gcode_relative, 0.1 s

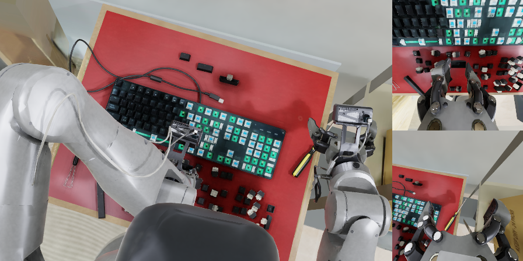R 460 -232 153, 80 15 -58, 18 -98 -1, 121. L 281 63 58, 34 -2 -94, -4 -100 1, 31. Camera 182 7 1218, 17 5 -99, 26 -96 0

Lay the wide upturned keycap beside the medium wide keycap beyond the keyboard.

T2 G91 G1 X23.5 Y10.9 Z5.0 A0.1 B-0.2 C0.2 S0.0
